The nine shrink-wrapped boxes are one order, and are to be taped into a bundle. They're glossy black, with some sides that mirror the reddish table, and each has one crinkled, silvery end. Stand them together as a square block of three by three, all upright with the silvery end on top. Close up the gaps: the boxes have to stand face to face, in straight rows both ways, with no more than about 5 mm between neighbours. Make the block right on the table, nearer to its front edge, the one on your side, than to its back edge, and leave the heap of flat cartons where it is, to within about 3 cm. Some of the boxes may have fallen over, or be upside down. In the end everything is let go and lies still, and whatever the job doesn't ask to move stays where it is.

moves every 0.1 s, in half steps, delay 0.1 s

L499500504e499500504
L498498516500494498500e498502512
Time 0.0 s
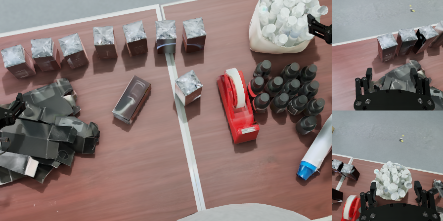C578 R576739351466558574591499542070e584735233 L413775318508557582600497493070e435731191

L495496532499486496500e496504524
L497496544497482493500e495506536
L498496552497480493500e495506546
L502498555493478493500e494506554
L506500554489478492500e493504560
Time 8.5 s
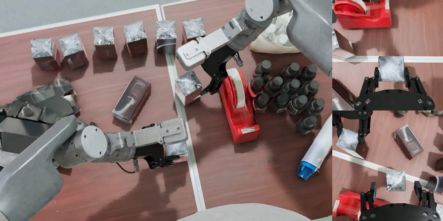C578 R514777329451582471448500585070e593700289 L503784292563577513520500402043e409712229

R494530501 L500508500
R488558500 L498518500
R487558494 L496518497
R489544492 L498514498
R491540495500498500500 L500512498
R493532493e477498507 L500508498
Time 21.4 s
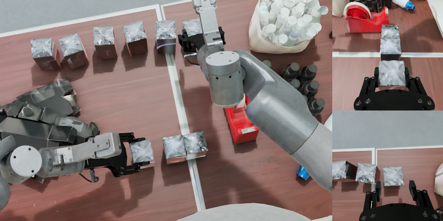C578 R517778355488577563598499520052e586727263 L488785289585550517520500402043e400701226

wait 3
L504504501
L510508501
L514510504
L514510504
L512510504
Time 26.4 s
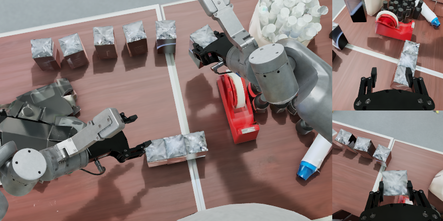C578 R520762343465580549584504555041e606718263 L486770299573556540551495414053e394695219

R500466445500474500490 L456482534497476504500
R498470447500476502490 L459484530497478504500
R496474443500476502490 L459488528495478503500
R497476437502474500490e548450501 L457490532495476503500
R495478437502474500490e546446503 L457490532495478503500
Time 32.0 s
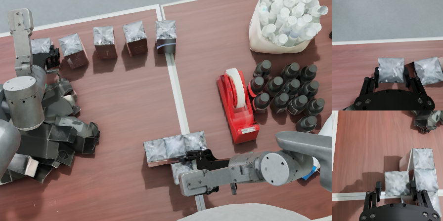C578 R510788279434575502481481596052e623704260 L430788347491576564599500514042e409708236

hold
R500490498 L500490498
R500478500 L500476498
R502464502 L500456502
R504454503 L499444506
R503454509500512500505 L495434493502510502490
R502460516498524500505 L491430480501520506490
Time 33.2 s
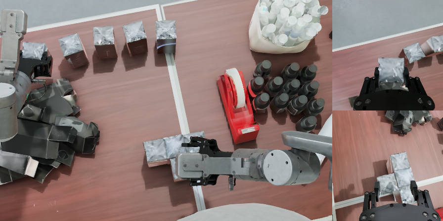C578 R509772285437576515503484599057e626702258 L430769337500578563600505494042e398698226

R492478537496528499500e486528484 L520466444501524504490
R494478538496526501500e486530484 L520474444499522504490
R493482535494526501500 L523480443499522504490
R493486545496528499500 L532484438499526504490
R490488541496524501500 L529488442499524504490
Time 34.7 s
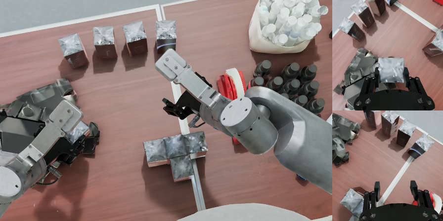C578 R505764320459580544568494573057e600726254 L454762295531578553576513437042e388679203

R491512549494528499500e442516511 L543516442500526500490
R489510547494526499500e449508519 L541516443500522500490
R492508551496524499500 L543518446502522498490
R490510553496528501500 L547522444502524498490
R491512549494526501500 L544524446500524500490
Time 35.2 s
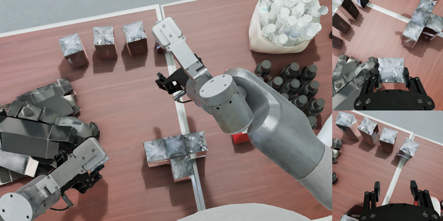C578 R504767333471582549583497555057e586730256 L464766282542578547561515422042e388678200

R489514545494526501500e452496525 L550524453500524498490
R492516551494530499500e456488534 L555526456502526498490
R493516545496526497500 L549528459502522498490
R490518543496526499500 L551532467502524498490
R493522544496528499500 L552534475502526498490
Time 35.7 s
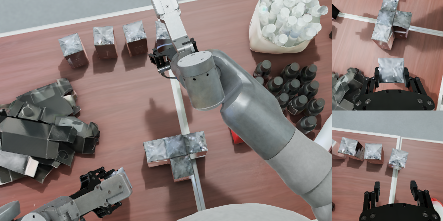C578 R502771344483584551594499534057e573729261 L475773271551577539543517411042e389682202

R494520542496524499500e465480533 L551530481503522496490
R496518530496520499500e479480533 L541526494502518498490
R500516524498516498500 L536522505502514498490
R498514516498512500500 L528516512502510498490
R498512512498508500500 L523512509502508498490
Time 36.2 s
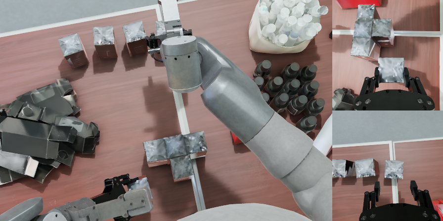C578 R501775352492586551599500515057e565726267 L485780268557576531527518406042e392691207

R500510510498508498500 L519508509502508498490
R501508508498506498500 L515506506502506498490
R499506508498506500500e500490516 L513506508502506500490
R501506508e504490517 L513506506
R505506509500504498500 L513504508502504498490
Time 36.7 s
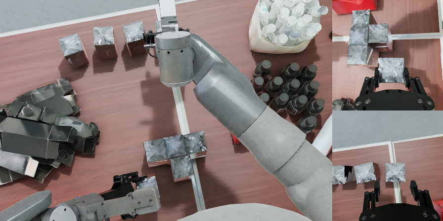C578 R500777354495587550600501510057e562724269 L489783270559576528522519404042e393694210

R505508507500506498500 L511504506502504498490
R501506504 L507504505
L506502503
Re505494509 L504500503
Re505496509
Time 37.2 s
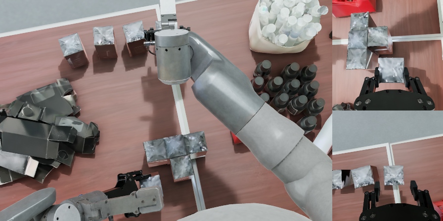C578 R500778355496587550600500507057e561723270 L491784270560575528520519404042e394696212

R506502503
R504502501
hold
hold
hold
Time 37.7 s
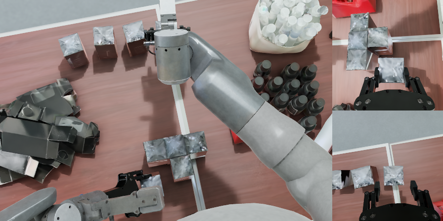C578 R500778356497587550600499507057e562723271 L491784270560575528520519404042e394697212

hold
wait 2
R497528506 L518510513500502500490
R496554512 L537522524
R501558508 L535518521
R499544508 L520512515
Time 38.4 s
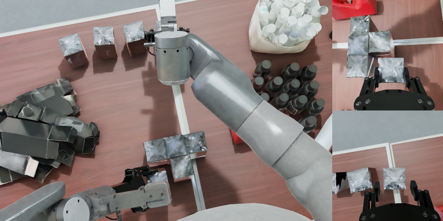C578 R500785357497587550600500507057e562722272 L495786273560575527519519404042e396700215

R497528506 L505508509
R497518504 L503504505
R498508502500498500460e504492511 L502500502500500500514
R498504500500498500460e506494511 L500500502500500500512
R504500503500500498460 L500500500500500500511
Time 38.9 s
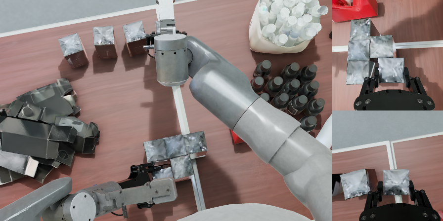C578 R500791358497587550600500507044e561721273 L497788275560575527519520404047e398702217

R500500500500500500460
R498500500500500500460
R496500499500500500460
hold
R498486500 L500490500
R500474500 L500478500
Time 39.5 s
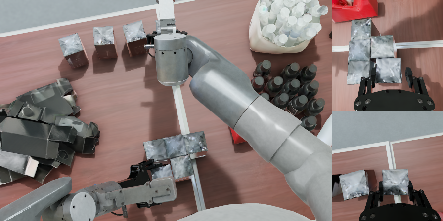C578 R500790358497587550600499507042e561720274 L497787275560575527519520404054e398702217

R500458500 L498460500
R502452500 L498450502
R509440491498488500490 L495450509500488498500
R519434483494476499490 L489454517498476498500
R530438472494472497490 L483460522498470498500
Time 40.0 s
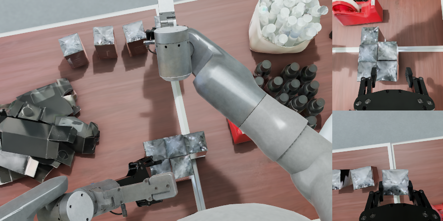C578 R500778356495588548599499514041e565720274 L496777276559575530525519405054e396699215

R530444464494470497490 L480462527499468496500
R523462467496478499490e557492509 L483472520498476498500
R525466465498478500490e565488510 L480478523498478498500
R533464456499472496490 L477476533499474496500
R528470460496476497490 L477480531500476498500
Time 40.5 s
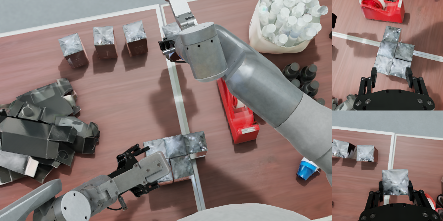C578 R506767347485590541593499537041e579720275 L492770283552574543548516414054e395698212

R527476454496478499490 L477484531500478498500
R530474446496476499490e578470508 L472484536498474498500
R530476448498476500490e581460516 L472486536498476498500
R535476455501476496490 L477486535498478498500
R533476444498474498490 L474490541498476498500
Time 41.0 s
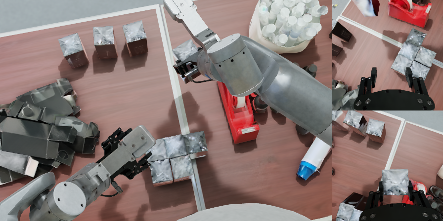C578 R512761333477591534583500556041e595715275 L485766292543573552566514426054e395699210

R529480444498476500490e567462498 L474492541498476498500
R531482442498476502490e571452499 L472496540499476496500
R537480443500474500490 L469496544499474496500
R536484447500474498490 L472498540498476498500
R533488442498474500490 L473500543500476498500
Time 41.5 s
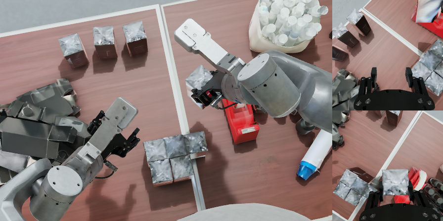C578 R519756318470592526568502574041e611706272 L477764302533573560581511442054e397702211

R534490438500474502490e565442483 L469502546498474498500
R534490446500476500490 L472502540498476498500
R536494447500476500490 L471502542498476498500
R535498441502472502490 L469506546499472496500
R530504446500476502490e548436479 L472506540499476496500
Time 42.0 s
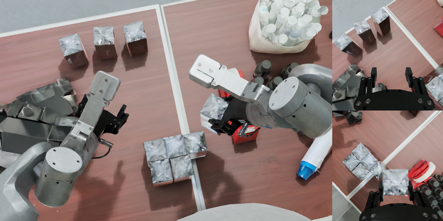C578 R526753304462591517548503588041e624695267 L470764313520573565592509462054e402708214

R530512446500476500490e543432480 L471508542499474496500
R534512446506472501490 L464510551498470498500
R527512455504478503490 L476508539498478498500
R523522455504478503490 L476510541498476498500
R522534451505470505490 L464512551499468496500
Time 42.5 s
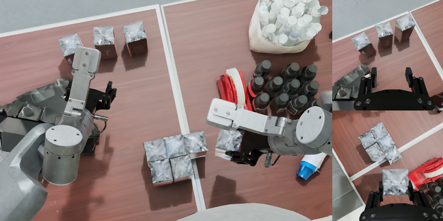C578 R532756291457590510527502596041e634683261 L462767323507574567598506483054e408715218

R519530456502478502490 L478508541499478496500
R514540464504480501490 L478510539498478498500
R503552464510474503490 L469516548498470498500
R505546464504480503490 L478512539499476496500
R498548475506482503490 L480514537499478496500
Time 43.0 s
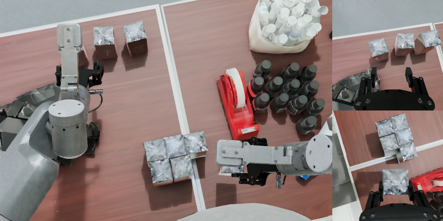C578 R534766281452588506505496600041e637680257 L455770334493575566600504507054e417721224

R488556484512478504490 L474518541500474498500
R485558480508480501490 L478518537499476496500
R482544487506486501490 L486516528498482498500
R478532497508488501490 L487512522500486498500
R480526499508490501490 L492512515500488498500
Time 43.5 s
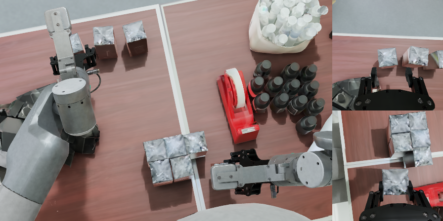C578 R531777278450586506489487599041e634685259 L450775342483576563597501525054e425724230

R482522499506492503490 L490510513500490500500e523508509
R486518500504494503490 L494506511500492500500
R490514500 L497508506498494498500
R492512501502496500490 L495508503498494500500
R492512501504496501490 L495504505
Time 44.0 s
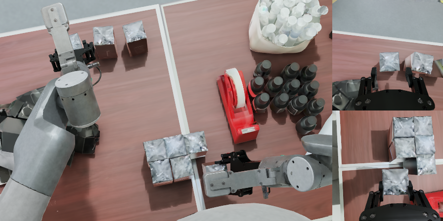C578 R528782278448585506484483597041e632689261 L448777344479576561595501532054e429726232

R492510501 L497502508500496500500
R490510500504496501490 L495504507500494500500
R492508501 L495504505
R496504499 L497500504
hold
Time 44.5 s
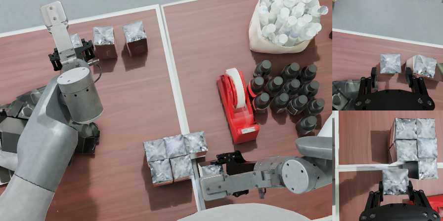C578 R526784278448585507481481596041e630692262 L448778345477577560594501535054e431726234

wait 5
R487516506
R476530515
R476524511 L499522506
R483512506 L498542512
R488506502 L499548510
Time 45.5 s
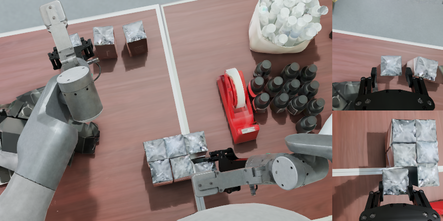C578 R522788281448585507481480596041e627695264 L447780347477576560593501536054e431726234

R490506502 L499542510
R493504503 L499530508
R496502501 L499520506
R498500502500500500514 L499508504500500500460
R498500500500500500513 L502502500500500500460
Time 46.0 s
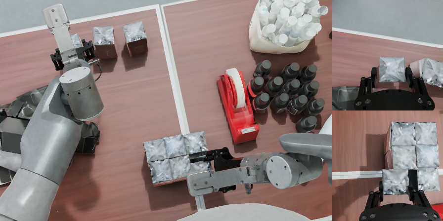C578 R521789281448585507481480596041e625697265 L446788349476577560593501536049e433726236

R500500500500500500511 L502500500500500500460
L502500500500500500460
L502500500500500498460
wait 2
R502488500 L500488498
R502478500 L500474498
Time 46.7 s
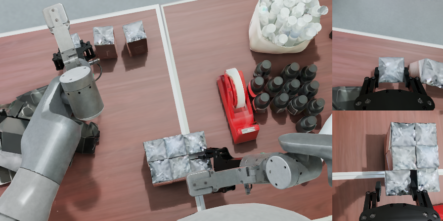C578 R520789281448585507481480596052e625697265 L447788349477577560593500536042e433726237

R500462502 L498458502
R499450504 L498450502
R496448512500512502500 L500434490502514502490
R493452519499522504500 L499424478500526502490
R488460525499524504500 L500434460500528502490
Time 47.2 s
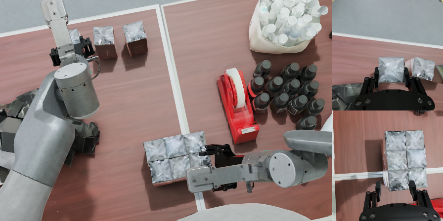C578 R520779282447585509486481597052e627694265 L448776347481577560596501529042e429724234

R486466528499524504500 L505442452500526502490
R486470528499522504500e498518488 L510456449498524502490
R482474528499520506500e494522489 L510462445500524502490
R481478530497522506500 L515470438500526502490
R481480532497520504500 L514474433498526502490
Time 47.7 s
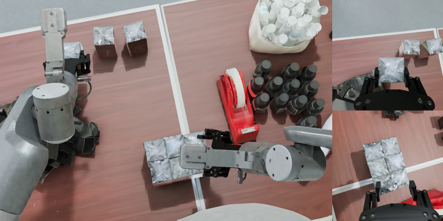C578 R517771289447583520507481598052e627697263 L451764335495578563600502506042e416720225

R478482537499520504500 L514482431498526502490
R478486541499520504500 L513486429500526502490
R478488539499520504500 L513492425500524502490
R478490539499522504500 L513500425498524502490
R478492539497522506500 L515504425498526502490e450442454
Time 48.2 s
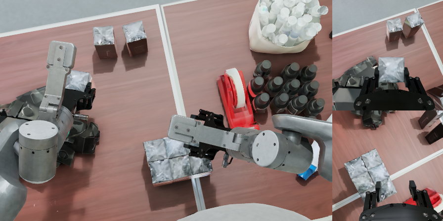C578 R512767299449581529526482595052e622703264 L455760318509578562599502483042e405712213

R476494541497520506500 L513506425500526502490e452436454
R486496526500512502500 L503504452500516502490
R484498524500512502500 L505510450498514502490
R483500534497516504500 L515510440500520500490
R476498541497520504500e466524511 L517518424498526502490
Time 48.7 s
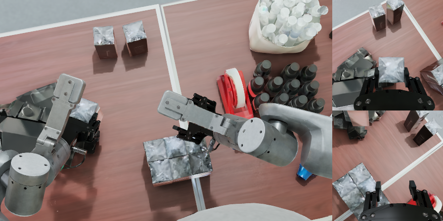C578 R508766308451580535540484590052e616710264 L459761303520578560594502466042e396700204

R486498524500512502500e480508513 L507514451498516502490
R484498526502512502500 L511514453500516502490
R482502536499518504500 L519514442502522500490
R474502541497520506500 L521522424498524500490
R476502541497520504500 L523524425498526502490
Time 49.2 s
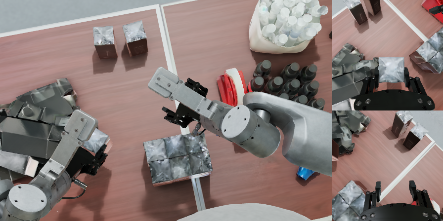C578 R503766317455579542553486583052e608715265 L463764289530577556586503449042e392690198

R474504541497520504500e455518514 L527524427500526502490
R474504541497520504500e459512516 L529522429500524500490
R475504545499520504500 L532522432500526500490
R471504544499522506500 L538522433500528500490
R474506541499522506500 L537520439500524500490
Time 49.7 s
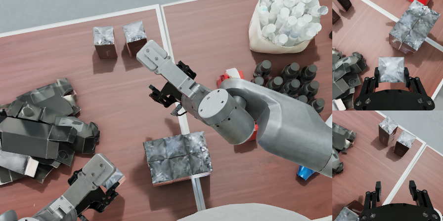C578 R498767327461578549568489572052e597720267 L471769273542577548571505430042e390683194

R474508539497520506500 L543518442502524500490
R474510541497522504500e450506513 L551518445504528501490
R476506541499522504500e453502515 L554514451502524498490
R474508541499520504500 L558514462502524498490
R473514543497522506500 L566516465504526501490
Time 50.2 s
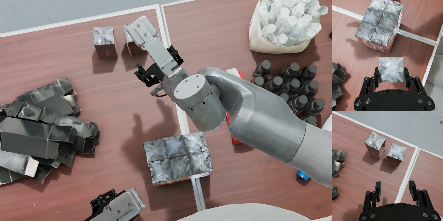C578 R492770338468577555581492558052e584723269 L482774260551576540554508416042e391686194

R474510539497522506500 L560514475504524501490
R476512537499522504500 L563516487506524499490
R476518539499522504500 L564518502508524501490
R478518537499522504500 L566518504506522501490
R489508523499512504500 L540506506504512499490
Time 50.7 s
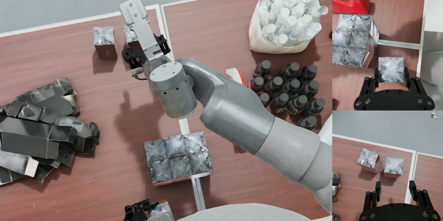C578 R486774347476577560591496541052e572724269 L497778256558575531533514407042e396699197

R492508515500508502500 L526508514504508501490
R495512518500510502500 L523514520504510503490
R492512515500510502500 L529512523504510501490
R494508513500508502500 L521510519504508501490
R494506511500506500500e490490515 L518510515504506501490
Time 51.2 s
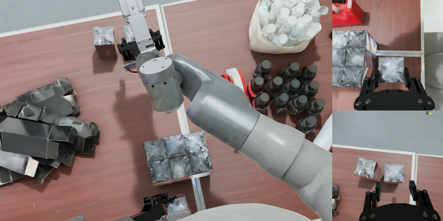C578 R484777351480577561594499533052e565724270 L504781259560575529524517405042e400707202

R497504510500506500500e494488515 L514508512
R497502508 L513504510502504500490
R497504506500502500500 L509504507
R495504505500504502500 L509504507502504502490
R495502505 L509506507
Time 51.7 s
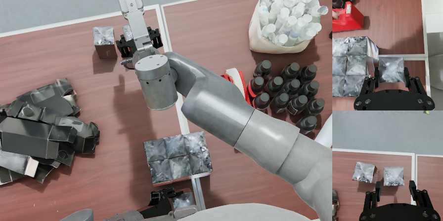C578 R484778353482577562596499529052e563722272 L507783261560575528521519404042e403710204

R497502506 L511504510502504500490
R499500504e502490514 L505504505
Re502490512
R503498505
hold
